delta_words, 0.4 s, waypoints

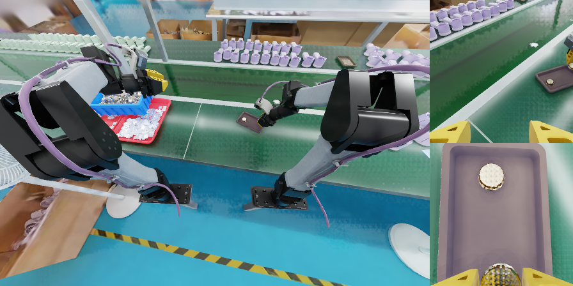R 223 516 439, -39 84 38, 58 -10 81, 23. L -207 285 446, 81 25 52, 54 1 -84, 33. Camera 573, -3 86 50, 100 3 0

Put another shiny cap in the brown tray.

R right 2 down 36 tipnear 5 tipleft 1 close 20 L up 1 tipaway 0 open 1
